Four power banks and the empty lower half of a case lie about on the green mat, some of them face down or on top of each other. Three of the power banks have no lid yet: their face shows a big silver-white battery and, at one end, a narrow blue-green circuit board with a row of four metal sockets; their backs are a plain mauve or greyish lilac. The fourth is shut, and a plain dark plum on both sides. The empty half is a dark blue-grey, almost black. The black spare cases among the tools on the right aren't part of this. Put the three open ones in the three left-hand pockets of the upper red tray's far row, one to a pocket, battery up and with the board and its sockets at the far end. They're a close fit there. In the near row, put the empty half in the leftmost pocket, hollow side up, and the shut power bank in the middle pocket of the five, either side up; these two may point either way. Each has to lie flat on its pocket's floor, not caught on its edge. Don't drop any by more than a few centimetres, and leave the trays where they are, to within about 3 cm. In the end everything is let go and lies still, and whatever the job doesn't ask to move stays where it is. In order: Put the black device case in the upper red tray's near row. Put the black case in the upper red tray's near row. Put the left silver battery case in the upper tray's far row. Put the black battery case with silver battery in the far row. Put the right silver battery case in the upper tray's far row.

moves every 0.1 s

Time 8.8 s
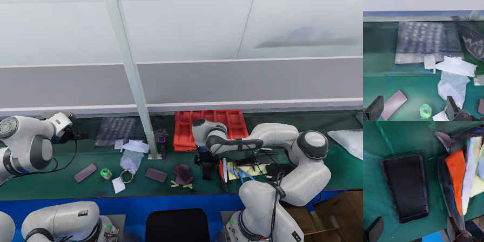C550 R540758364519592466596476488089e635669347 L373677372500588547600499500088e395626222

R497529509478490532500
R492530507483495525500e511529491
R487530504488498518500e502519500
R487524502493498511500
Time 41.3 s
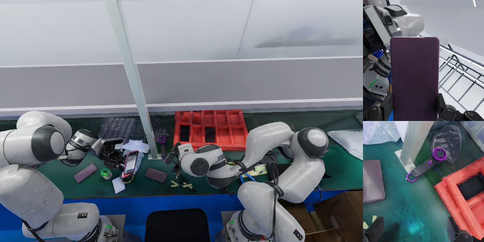C550 R490725364473583549557472578089e627662352 L436694339581478446447434447064e382608320

R443450459497525538500 L483483510492503473490
R442448461498521539500e467493520 L486484508495502479490
R441447461498518540500e464489519 L490484506498501485490
R440446461498515541500 L493484504500500489490
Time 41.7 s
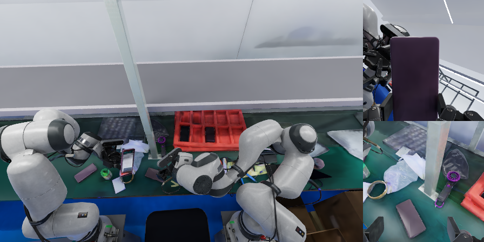C550 R473709350451569554576503565089e617662358 L433694341576463446436440452064e381615332

R438445460499514542500 L495485503501500492490
R437445459499513542500 L495485502501500493490
R442449463499512538500e430468515 L496485501501500493490
R445452468500512535500e425461510 L496485501501499493490
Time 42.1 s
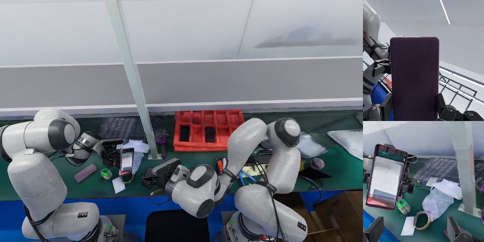C550 R456694336432546558574537557089e602661364 L432692341574461446434442452064e380616333

R450462482501511529500 L497489500501499495490
R452469494501511523500 L497493500501499497490
R461483506501509515500 L499496500
R470493514501507509500
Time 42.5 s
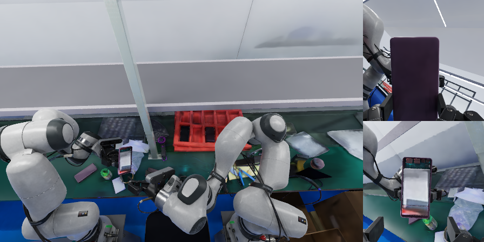C550 R445686329427532561567553552089e586655366 L431690342573458446433445451064e379616332

R481498516502506505500
R488499515502505503500
R492499512502505502500
R493499509501504502500
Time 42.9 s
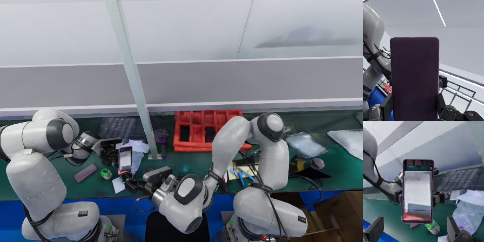C550 R443686331428530562567554551089e584654365 L431690342573458446432445451064e379616332

R493499509501504502500
R493499509502504501500
R494499507502503501500
R495498504
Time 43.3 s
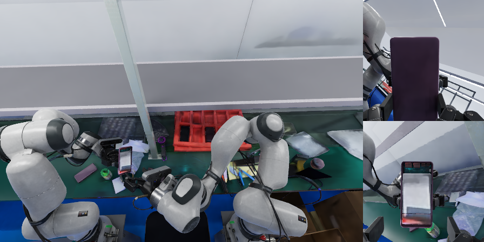C550 R441686333429529564567555550089e583652365 L431690342573458446432445451064e379616332

R497499502
hold
hold
R502501501
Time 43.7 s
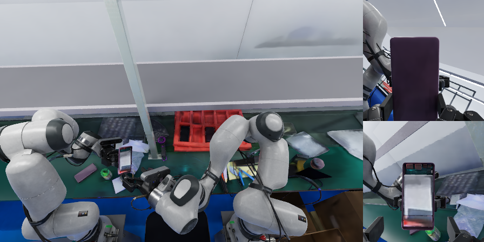C550 R440685333429528565567555550089e581650364 L431690342573458446433445451064e379615332

R502501500
R502501500
R502501500
R502501500
R502501500
R502501500
R502501500
R502501500
R502501500
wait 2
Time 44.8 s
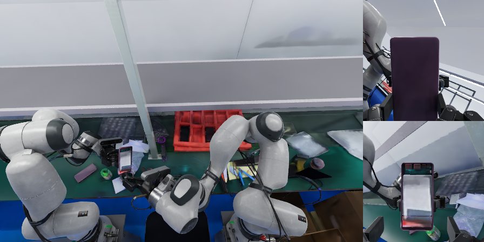C550 R441685333429528565567555549089e581650364 L432690342573458446432445451064e379615332

hold
hold
hold
hold
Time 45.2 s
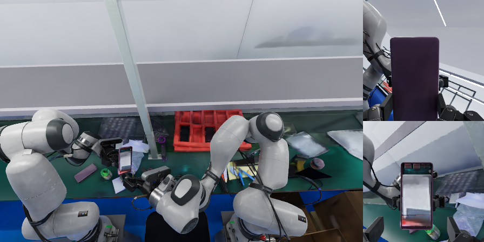C550 R441686333429529565567555549089e582651365 L432690342573459446433445451064e379615332

hold
R498497503503502501500
R497496506504504503500
R493494513510509508500
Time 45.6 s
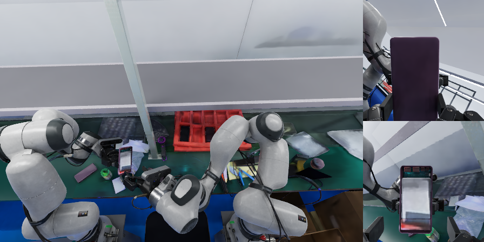C550 R441685335431526567568555549089e581650364 L432690341573459446433445451064e379615332

R488492518515513512500
R480492524518514514500e445452474
R472489528519514514500e439446467
R469486528516511512500
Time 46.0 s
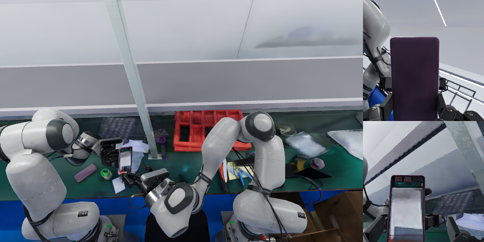C550 R438687343439511578570554547089e571646362 L432690341573459446433445451064e379615332

R469484525512507510500
R474485519508503507500
R480489515505502505500e483470479
R486493508503501504500e488475482
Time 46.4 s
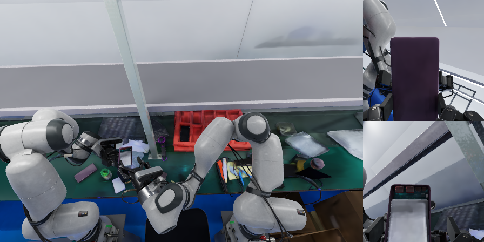C550 R433685349443502582569555547089e564641358 L432690342573459446433445451064e379615332

R488495502502499503500
R489496498502498502500
R490497497
R490497498
